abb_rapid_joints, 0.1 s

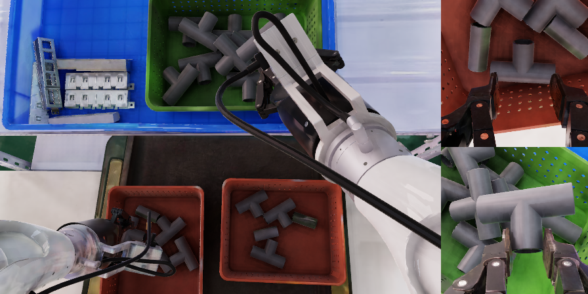R joints 111 -73 -84 69 -126 -51 114, 721 -14 423, 73 29 -62, 54 -80 26, 22. L joints -98 59 89 -61 102 72 -22, 456 256 144, 11 -2 -99, -97 20 -11, 40. Camera 455 18 896, 26 8 -96, 6 -100 -6
T_ROB_R: MoveAbsJ [110.9,-73.1,-83.5,69.0,-125.6,-50.8,113.6], vmax, fine, tool0;
T_ROB_R: g_MoveTo 21.6;
T_ROB_L: MoveAbsJ [-98.4,59.4,88.9,-61.2,101.8,72.3,-21.7], vmax, fine, tool0;
T_ROB_L: g_MoveTo 40.1;

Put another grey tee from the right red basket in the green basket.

T_ROB_R: MoveAbsJ [110.0,-74.3,-84.1,64.8,-126.1,-47.8,109.7], vmax, fine, tool0;
T_ROB_R: g_MoveTo 0.0;
T_ROB_L: MoveAbsJ [-95.3,61.0,89.0,-56.6,102.3,68.9,-19.0], vmax, fine, tool0;
T_ROB_L: g_MoveTo 40.5;
